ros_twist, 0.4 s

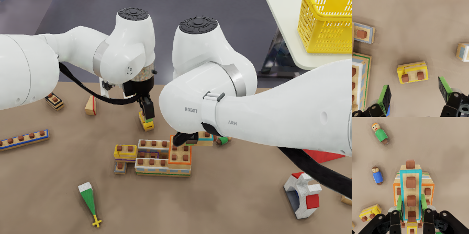R 460 -49 136, 0 1 -100, -100 -6 0, 32. L 598 95 69, -1 1 -100, 91 41 0, 84. Camera 12 -32 778, 62 3 -78, 4 -100 0

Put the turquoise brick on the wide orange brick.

right_twist: {linear: {x: -0.009, y: 0.046, z: 0.001}, angular: {x: 0.00, y: 0.00, z: -0.10}}
right_gripper: {position: 0.000}
left_twist: {linear: {x: -0.001, y: 0.001, z: 0.000}, angular: {x: 0.00, y: 0.00, z: 0.00}}
left_gripper: {position: 0.083}
